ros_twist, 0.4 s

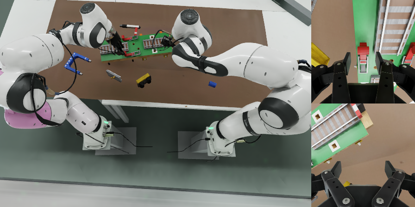R 401 -54 189, 25 11 -96, -29 -94 -18, 82. L 417 241 137, 7 -26 -96, 98 21 1, 47. Camera -195 18 1042, 30 1 -95, 5 -100 1

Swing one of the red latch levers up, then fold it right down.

right_twist: {linear: {x: -0.038, y: -0.033, z: 0.011}, angular: {x: -0.01, y: -0.07, z: 0.28}}
right_gripper: {position: 0.082}
left_twist: {linear: {x: 0.000, y: -0.001, z: 0.000}, angular: {x: 0.00, y: 0.00, z: 0.00}}
left_gripper: {position: 0.047}
